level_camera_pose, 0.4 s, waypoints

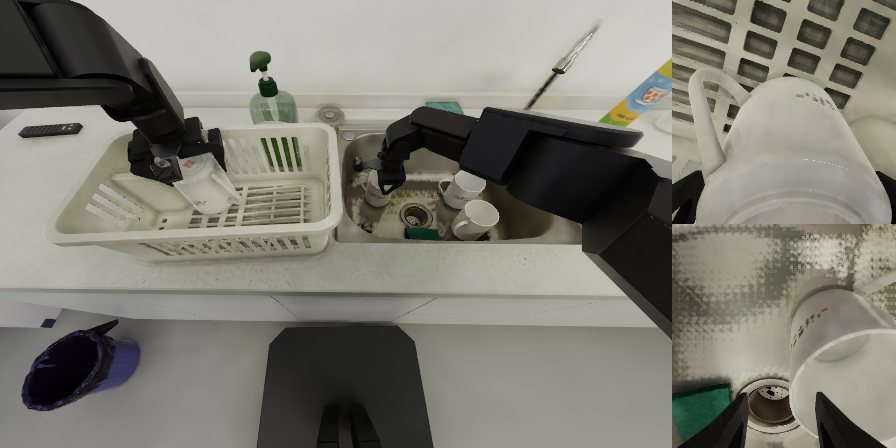R 148 505 427, 0 100 -1, 1 1 100, 39. L -278 315 303, -1 100 -1, -92 -1 -38, 100. Base. Camera 413, 0 86 51, 100 0 0
R537626357500600499501501600039 L430579326499600499408499462100 B500500500

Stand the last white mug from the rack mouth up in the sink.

R537616355484599499501501600040 L430578326499600499408498461049 B500500501
